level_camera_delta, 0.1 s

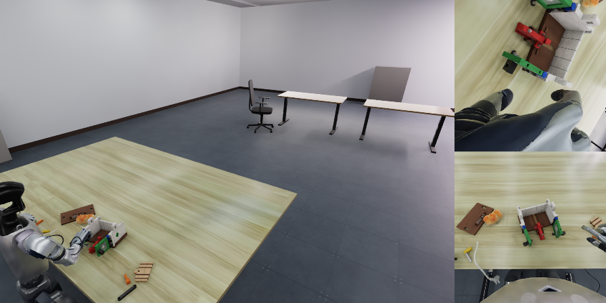R -702 902 944, -3 77 63, -17 -63 76, 40, tips -2 70 136, 0 124 134, -12 81 87, -26 81 86, -39 85 77. L -1254 1072 1232, -12 99 5, 43 1 90, 25, tips 2 77 133, 2 117 134, 12 82 88, 27 82 88, 40 85 79. Camera 1109, 0 41 91, 100 0 0

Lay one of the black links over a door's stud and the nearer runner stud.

R522497490505520512505t500500500i500500500m500500500r500500500 L498499500500499500499r500500500l500500500
